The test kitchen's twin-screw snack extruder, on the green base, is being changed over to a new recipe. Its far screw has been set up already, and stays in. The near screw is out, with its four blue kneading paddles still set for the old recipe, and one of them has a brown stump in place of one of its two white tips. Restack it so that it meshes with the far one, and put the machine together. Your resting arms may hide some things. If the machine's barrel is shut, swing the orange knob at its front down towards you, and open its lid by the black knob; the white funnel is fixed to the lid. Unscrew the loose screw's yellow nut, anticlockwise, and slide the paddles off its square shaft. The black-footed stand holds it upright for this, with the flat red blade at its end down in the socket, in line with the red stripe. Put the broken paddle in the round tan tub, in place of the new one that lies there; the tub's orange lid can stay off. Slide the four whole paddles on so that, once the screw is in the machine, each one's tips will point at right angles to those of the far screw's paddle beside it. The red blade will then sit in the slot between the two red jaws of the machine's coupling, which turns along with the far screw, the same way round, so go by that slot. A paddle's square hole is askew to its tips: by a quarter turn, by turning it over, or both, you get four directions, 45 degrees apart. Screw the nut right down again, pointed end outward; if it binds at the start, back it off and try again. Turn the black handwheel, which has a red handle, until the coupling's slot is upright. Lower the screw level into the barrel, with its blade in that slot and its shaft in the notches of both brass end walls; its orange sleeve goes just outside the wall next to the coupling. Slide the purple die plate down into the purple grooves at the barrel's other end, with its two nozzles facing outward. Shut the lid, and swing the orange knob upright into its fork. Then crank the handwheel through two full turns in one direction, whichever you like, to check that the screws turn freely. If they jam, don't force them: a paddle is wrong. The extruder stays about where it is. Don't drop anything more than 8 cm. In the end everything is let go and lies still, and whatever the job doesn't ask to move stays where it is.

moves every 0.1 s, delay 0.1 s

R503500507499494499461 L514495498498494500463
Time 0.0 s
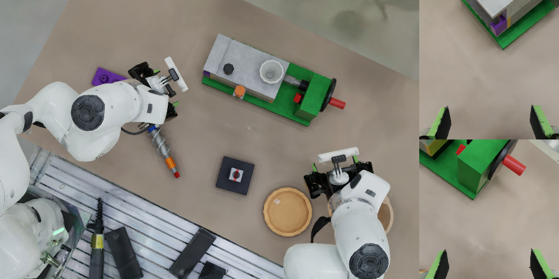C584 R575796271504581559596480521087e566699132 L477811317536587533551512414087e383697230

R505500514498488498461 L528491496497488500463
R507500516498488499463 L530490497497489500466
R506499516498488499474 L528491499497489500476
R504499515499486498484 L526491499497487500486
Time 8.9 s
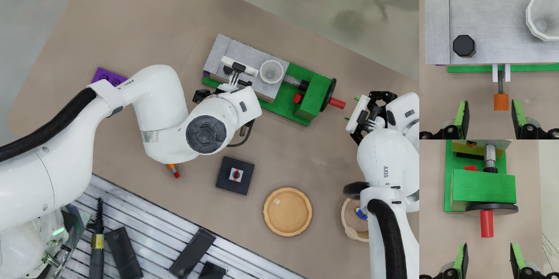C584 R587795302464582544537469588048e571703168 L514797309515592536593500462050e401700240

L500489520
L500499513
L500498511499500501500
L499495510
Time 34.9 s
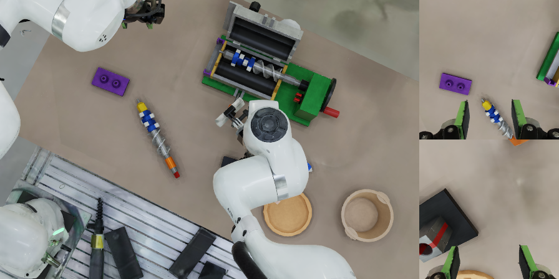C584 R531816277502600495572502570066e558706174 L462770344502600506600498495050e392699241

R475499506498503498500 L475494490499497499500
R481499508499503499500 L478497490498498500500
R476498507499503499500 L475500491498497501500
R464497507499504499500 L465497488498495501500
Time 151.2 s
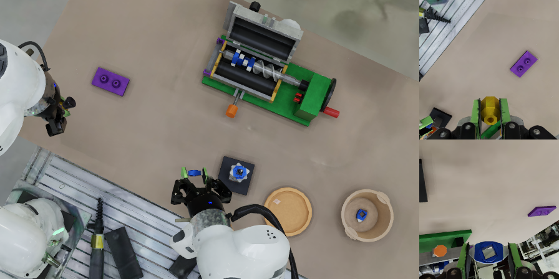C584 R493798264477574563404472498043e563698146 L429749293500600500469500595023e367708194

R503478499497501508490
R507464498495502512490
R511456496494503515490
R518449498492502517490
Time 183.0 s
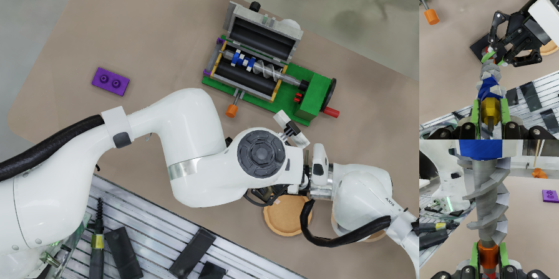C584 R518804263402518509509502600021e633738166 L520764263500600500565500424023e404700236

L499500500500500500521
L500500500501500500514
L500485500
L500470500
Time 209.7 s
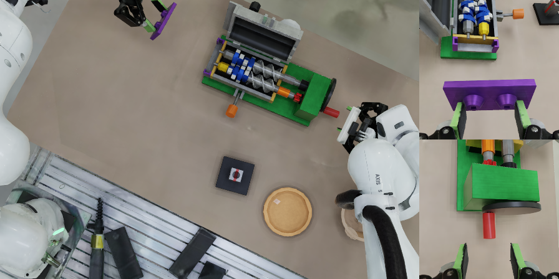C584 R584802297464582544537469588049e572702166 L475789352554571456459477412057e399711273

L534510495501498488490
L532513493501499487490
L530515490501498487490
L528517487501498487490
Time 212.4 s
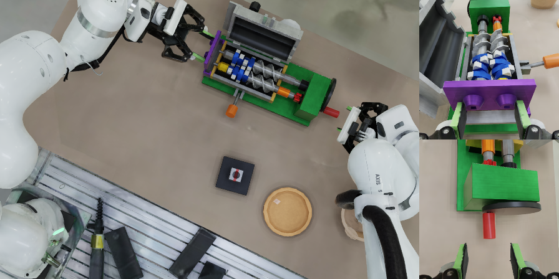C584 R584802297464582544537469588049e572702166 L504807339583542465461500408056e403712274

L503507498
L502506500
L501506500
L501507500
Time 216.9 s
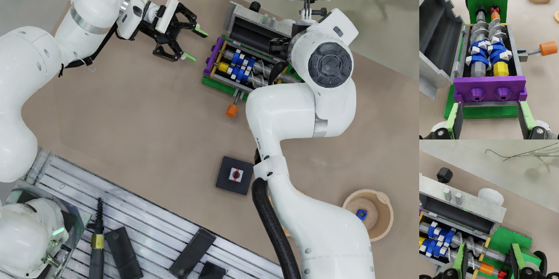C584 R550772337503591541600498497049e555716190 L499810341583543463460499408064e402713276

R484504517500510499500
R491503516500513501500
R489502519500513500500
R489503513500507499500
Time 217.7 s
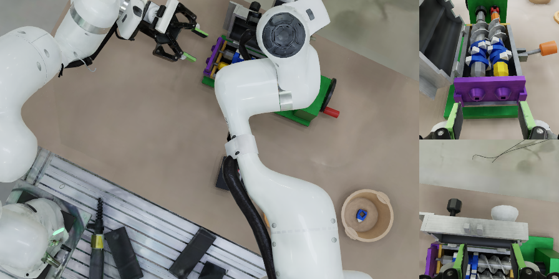C584 R540774347513591539596499470049e549731203 L498810341583543463460499408064e402713276

R496502507501504500500
R497499505500504500500
R494501505500504500500
R494504507500505500500
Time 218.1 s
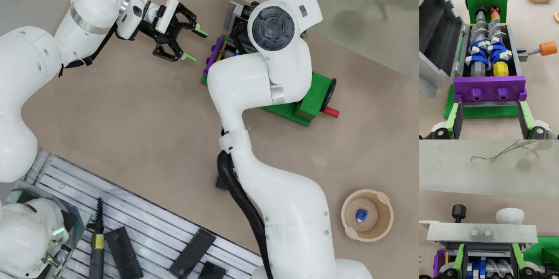C584 R538775349514591539594500465049e548737207 L498810341583543463460499408064e402713276

R498502505500503499500
hold
hold
hold
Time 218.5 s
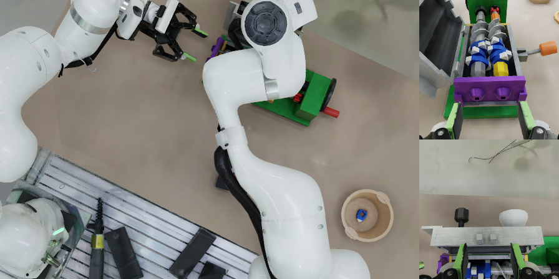C584 R537776351516591539593500462049e548742211 L498810341583543463460499408064e402713276

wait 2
R500509505501501500500
R500517509
R500517509
R501512507
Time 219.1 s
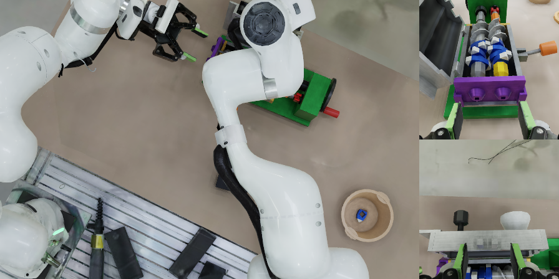C584 R537780353517591539592500461049e548744212 L498810341583543463460499408064e402713276

R501506505
R501509505
R500509505
R500506504
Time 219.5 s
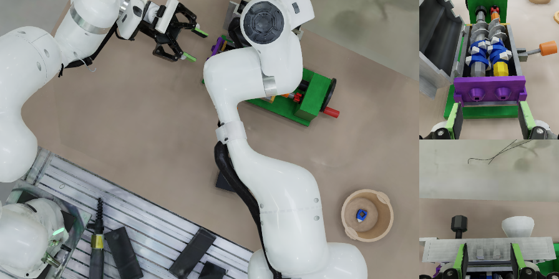C584 R538784355517591539592500461049e549747214 L498810341583543463460499408064e402713276

R501504503
R501507504
R501508504
R500505504
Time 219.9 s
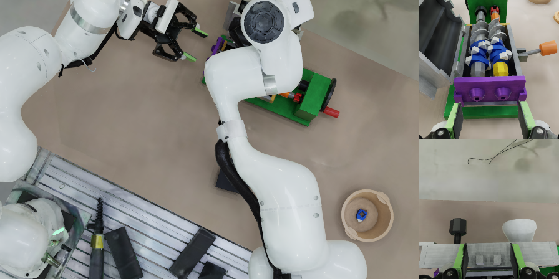C584 R538786356517591539592500461049e549750215 L498810341583543463460499408064e402713276

R500502501500501500460
R499500501500501500460
R500501500500500500460
R501500501501500500465e500497499
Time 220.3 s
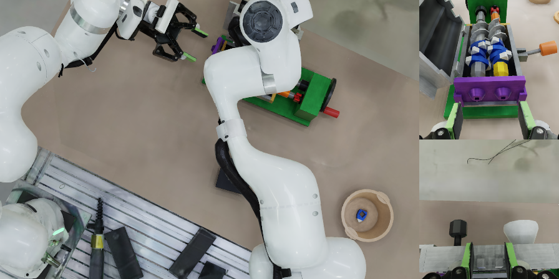C584 R538787356517591538592499461032e549752215 L498810341583543463460499408064e402713276

R499500501501500501472
R500500501501500500472
R500500501500500500472
R498498497e497489495
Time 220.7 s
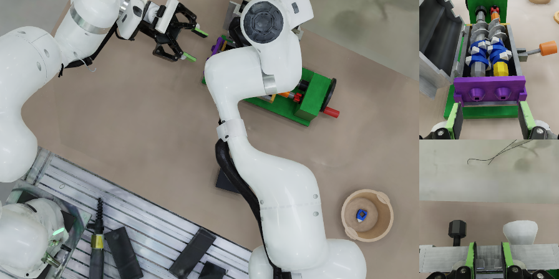C584 R539787356517591539592500461028e549749214 L498810341583543463460499408064e402713276

R495495492
R491492482
R487489473498500501490
R485491468
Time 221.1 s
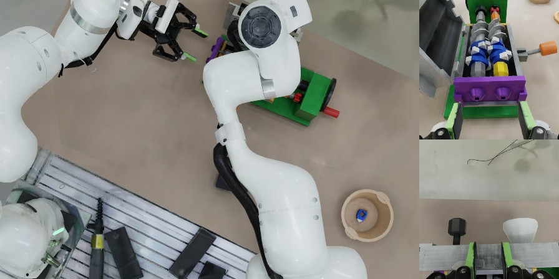C584 R537786353517590539592500461028e547742210 L498810341583543463460499408064e402713276

R486494470
R487497471499500501490
R485499468
R486503470
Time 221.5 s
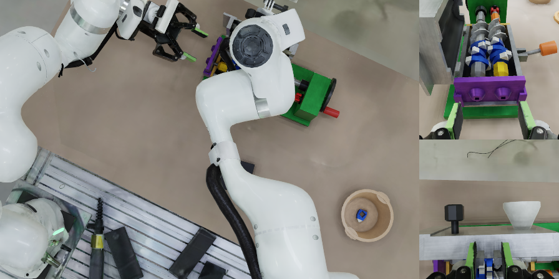C584 R533784342516591537592500460028e544729200 L498810341583543463460499408064e402713276

R486505471
R486509470498500501490
R486511470
R487514472
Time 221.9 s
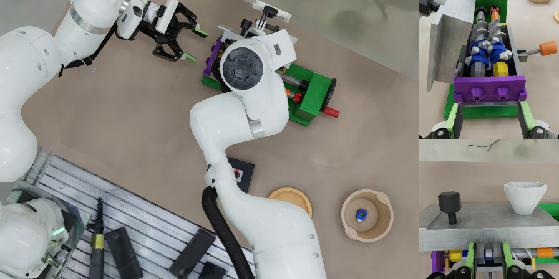C584 R529786332516592536592499460028e543721192 L498810341583543463460499408064e402713276

R487517473498500501490
R487521474
R489522477
R490525479499499502490
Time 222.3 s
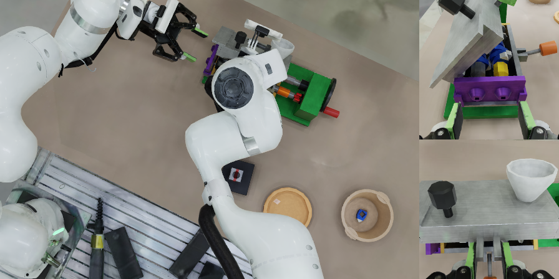C584 R525792323516592535592499460028e544716186 L498810341583543463460499408064e402713276

R490527481
R492528485
R493527488499500501490
R495519493
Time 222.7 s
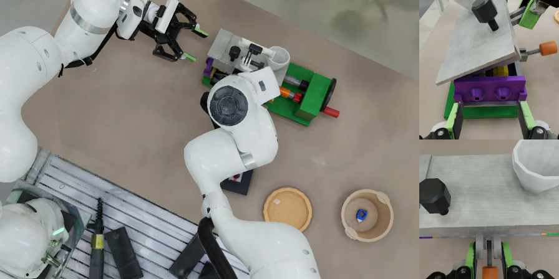C584 R522801316515593533592500461028e544714183 L498810341583543463460499408064e402713276

R497515497
R498514498
R497516498
R498514499
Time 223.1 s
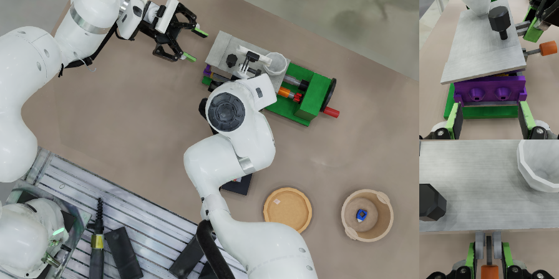C584 R521807314514594532592500461028e543714183 L498810341583543463460499408064e402713276

R498509500500500501490
R499508501
R499509501
R499510501
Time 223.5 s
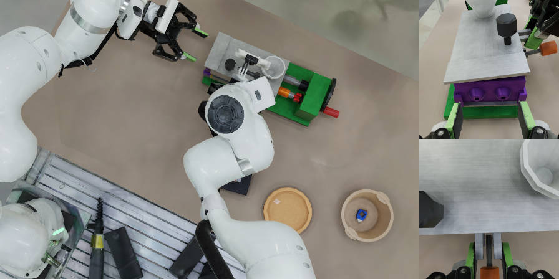C584 R521811313514594532592500460028e542715184 L498810341583543463460499408064e402713276

R499509501
R499505502
R499502502
R500500502
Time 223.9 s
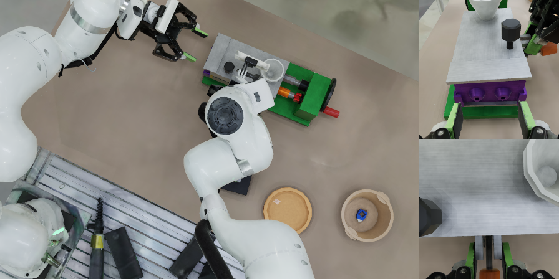C584 R520813313514594531592500460028e542715184 L498810341583543463460499408064e402713276

R500500502
R499500502
R499500502
R500500502
R500500502
R500500502
R499500502
R500500502
R500500502
R499500502
R500500502500500500518
R500500502500500500518
R500500502500500500518
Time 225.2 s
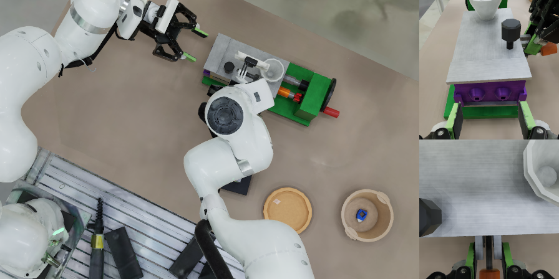C584 R520813313514594532592500460032e542715184 L498810341583543463460499408064e402713276

R500501499500500500511
R499491494
R497479491
R494480480501500499500
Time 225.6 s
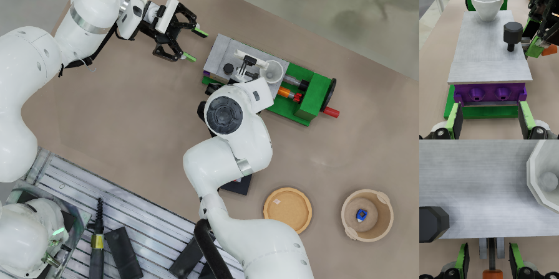C584 R519811313513594532592500461046e542715183 L498810341583543463460499408064e402713276

R493490475502500498500
R492500475503500498500
R495499482503500499500
R498497486503500499500
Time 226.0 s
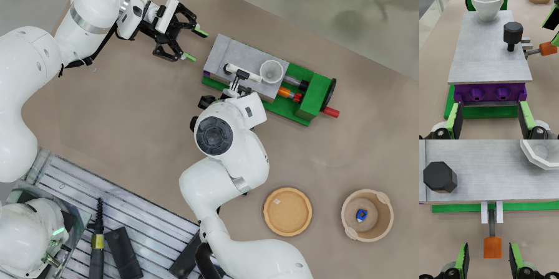C584 R516807305515593535592500461046e545710176 L498810341583543463460499408064e402713276

R498498487
R497500489
R499499492501501499500
R500499493
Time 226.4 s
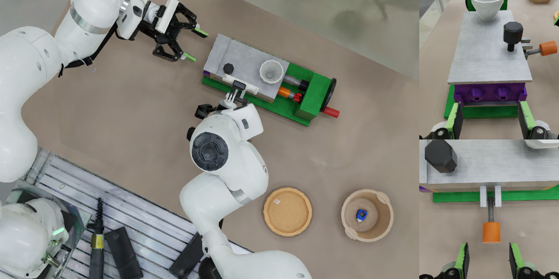C584 R514806300515592537592500461046e546708173 L498810341583543463460499408064e402713276

R499499492501500499500
R498499492
R500499493501500499500
R500499496
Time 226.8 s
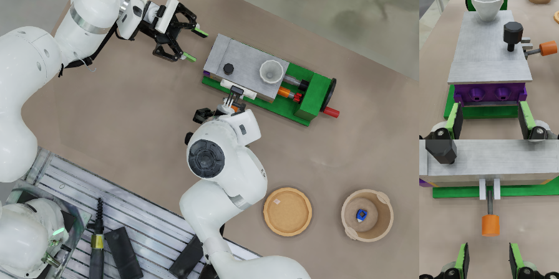C584 R513806298516591538592500461046e547707171 L498810341583543463460499408064e402713276

R501499498
hold
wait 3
R503509503
R505516506501501500500
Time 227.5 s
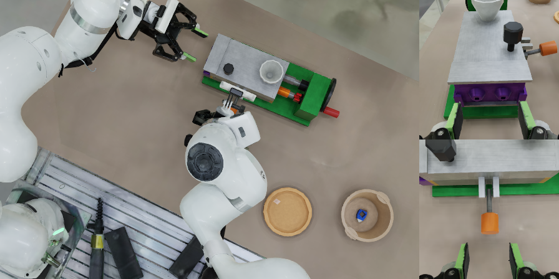C584 R514806297517591538592500461046e547707171 L498810341583543463460499408064e402713276

R504516508
R501512506
R501508504
R501509505
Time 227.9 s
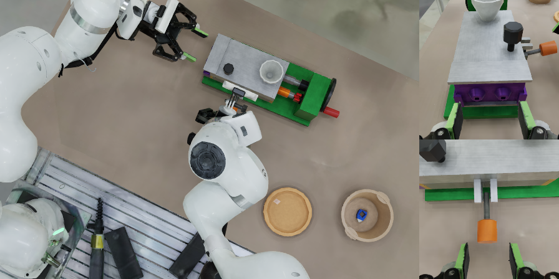C584 R515811299517590539592500460046e545708173 L498810341583543463460499408064e402713276

R501509505
R500506504
R500506504
R501507505
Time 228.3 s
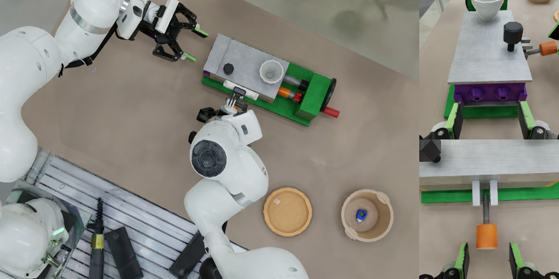C584 R516814300517590539592500460046e544709174 L498810341583543463460499408064e402713276

R500509505
R500505504
R500502502500500500460
R499501501500500500460
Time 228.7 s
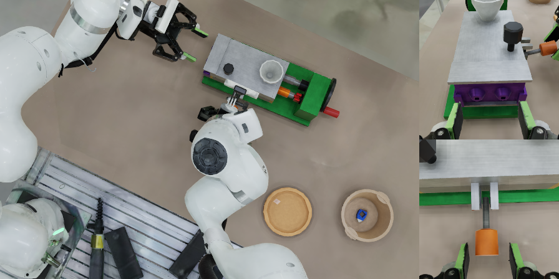C584 R516816302517590539592500460045e543710176 L498810341583543463460499408064e402713276

R499501501500500500460
R500501501500500500467
R501501501500500500476
R501501501500500500476
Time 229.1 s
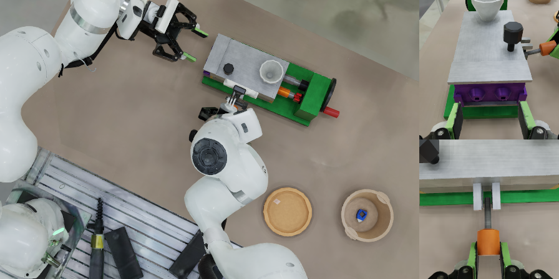C584 R516816302517590540592500460025e543710176 L498810341583543463460499408064e402713276

R501501501500500500476
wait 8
R502498502
R502495503
R503489506
R505483509
R506479513
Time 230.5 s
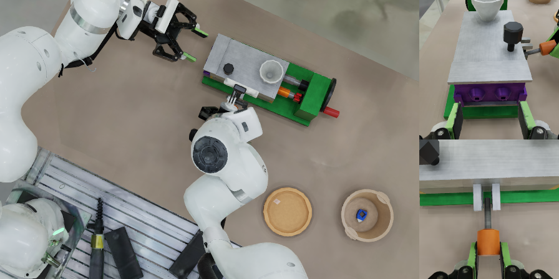C584 R516815302517591539592500460025e543710176 L498810341583543463460499408064e402713276

R507480515
R507485514
R507487515
R508489517
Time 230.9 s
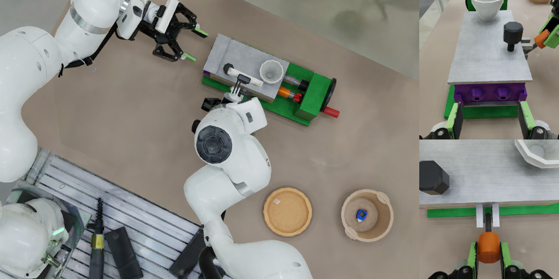C584 R518809307517591539592500460025e544710177 L498810341583543463460499408064e402713276

R508491517
R506495512
R505497511
R505498510
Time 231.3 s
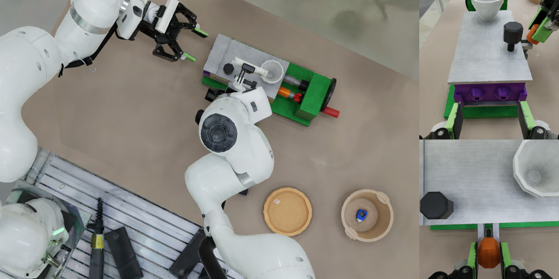C584 R520806311517591539592500460025e544712179 L498810341583543463460499408064e402713276

R506498511
R505499510
R504500506
R504500507
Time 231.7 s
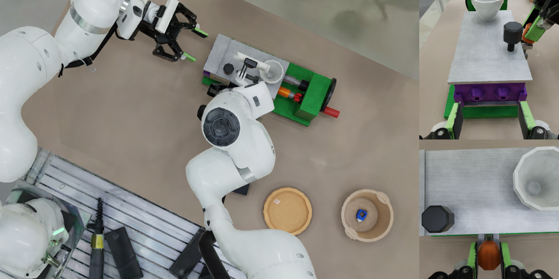C584 R521806314516591539592500460025e543713180 L498810341583543463460499408064e402713276

R505501508
R504501508
R503501505
R502501502
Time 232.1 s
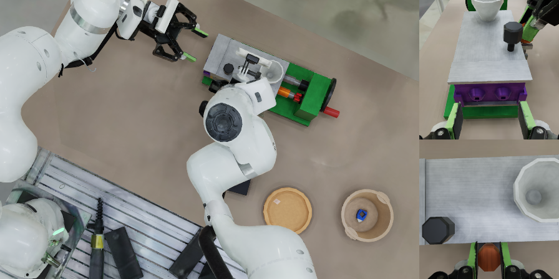C584 R522806316516590539592500460025e543713182 L498810341583543463460499408064e402713276

R502501501
R501501501
R502501501
R502501501
R501501501
R501501501
R502501501
R502501501
R501501501
R501501501
R502501501
R502501501500500499519
R501501501500500499520
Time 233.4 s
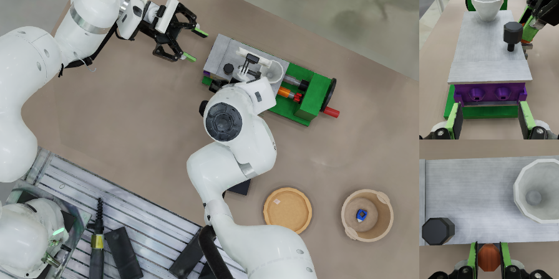C584 R522806316517590539592500460025e543714182 L498810341583543463460499408064e402713276

R501501501500500499520
R499500501500500500512
R497486494500499500506
R497473488500498500500
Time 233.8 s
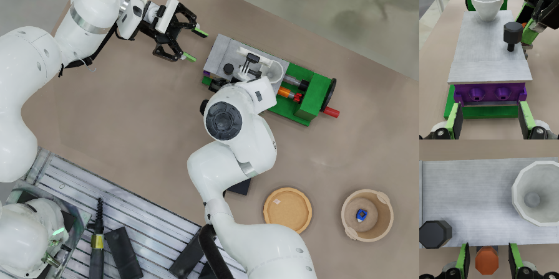C584 R522806317517590539592500460045e544713182 L498810341583543463460499408064e402713276

R508471484499490500500
R520481485498483499500
R530493491499481499500
R526493492499481499500
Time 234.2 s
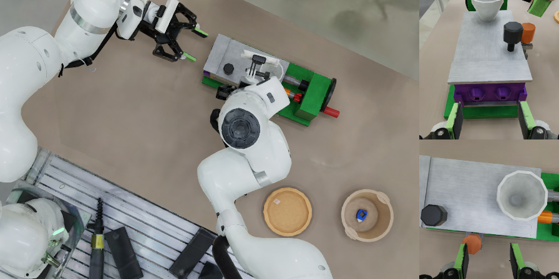C584 R528797312512591540597497476048e550708176 L498810341583543463460499408064e402713276

R523493489499480499500
R525493489500480499500
R526495489501480499500
R525496489501480499500
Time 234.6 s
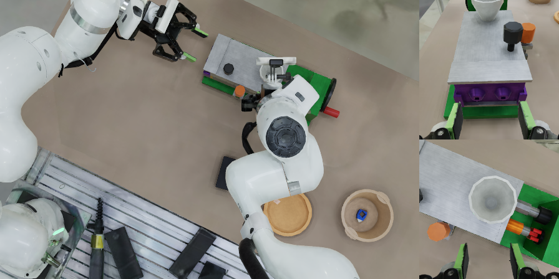C584 R540795310503591542600494505048e558705171 L498810341583543463460499408064e402713276

R525497490501480499500
R526498490501480499500
R525499490502480499500
R524499490503480500500
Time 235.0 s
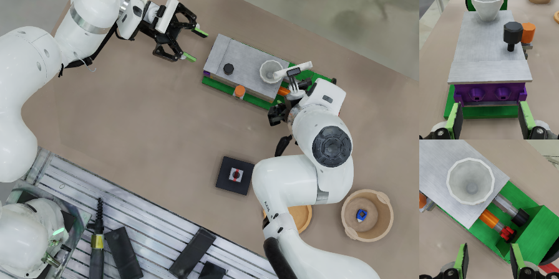C584 R552794306494590543594491533048e563703167 L498810341583543463460499408064e402713276

R525500490503480499500
R525501490503480499500
R525502490504480499500
R524503490505480499500
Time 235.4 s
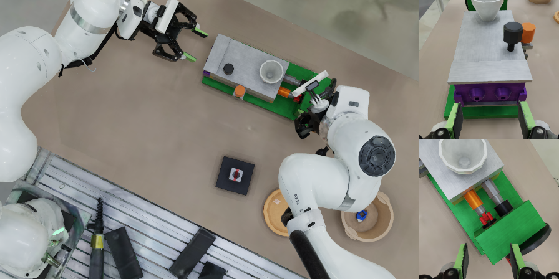C584 R563795303484588544580486558048e567702165 L498810341583543463460499408064e402713276

R525504490505481499500
R523505491505481499500
R512502494503488500500
R510503495503490500500
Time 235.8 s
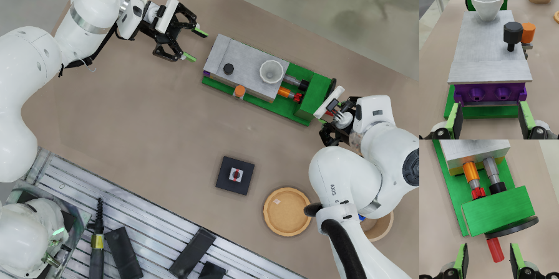C584 R574798300475586544562480575048e569701164 L498810341583543463460499408064e402713276

R509504496504488498500
R515506495504489500500
R508503496502493500500
R502501498502494500500
